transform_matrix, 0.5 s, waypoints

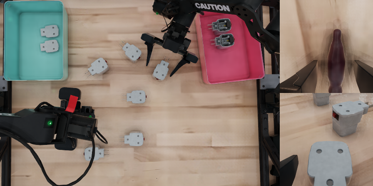R 103 -78 47, -83 38 -40, 42 91 0, 79. L -53 206 13, 0 0 -100, -100 8 0, 36. Camera -3 3 700, 4 -2 -100, -1 -100 2
right matrix: -0.365 0.422 -0.830 0.103 0.173 0.907 0.385 -0.078 0.915 -0.003 -0.404 0.047; gripper: 0.079
left matrix: -0.082 -0.997 -0.001 -0.053 -0.997 0.082 -0.001 0.206 0.001 0.000 -1.000 0.013; gripper: 0.036

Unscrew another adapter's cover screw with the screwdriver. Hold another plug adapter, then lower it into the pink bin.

right matrix: -0.366 0.424 -0.828 0.103 0.170 0.906 0.389 -0.080 0.915 0.002 -0.404 0.024; gripper: 0.073
left matrix: -0.079 -0.997 0.000 -0.053 -0.997 0.079 0.000 0.206 0.000 0.000 -1.000 0.011; gripper: 0.030
